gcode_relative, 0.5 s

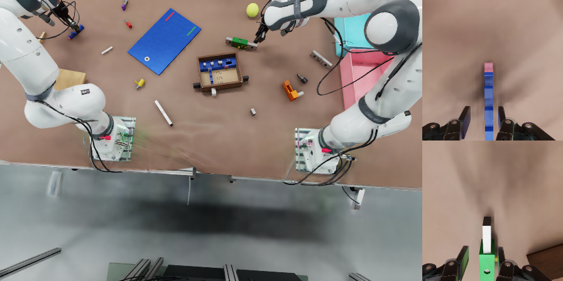R 521 -188 93, 5 25 -97, -98 21 0, 38. L 567 805 33, -1 1 -100, 61 79 0, 37. Camera -246 9 1035, 22 1 -98, 6 -100 0

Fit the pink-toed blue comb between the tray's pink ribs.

T1 G91 G1 X-0.2 Y0.0 Z-1.1 A0.0 B0.0 C0.0 S37.5
T2 G91 G1 X0.1 Y-0.1 Z-6.3 A0.0 B0.0 C0.0 S37.7
